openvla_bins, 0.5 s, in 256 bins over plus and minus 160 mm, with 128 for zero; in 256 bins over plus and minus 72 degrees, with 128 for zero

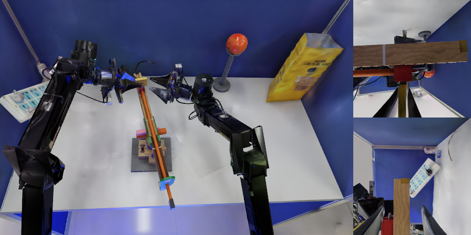R -85 -122 859, -96 -27 6, -9 52 85, 47. L -129 -112 784, 78 8 63, -27 -86 44, 8. Camera 853, 8 -54 -84

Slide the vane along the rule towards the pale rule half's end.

127 128 129 128 128 128 140 129 128 128 128 128 128 69
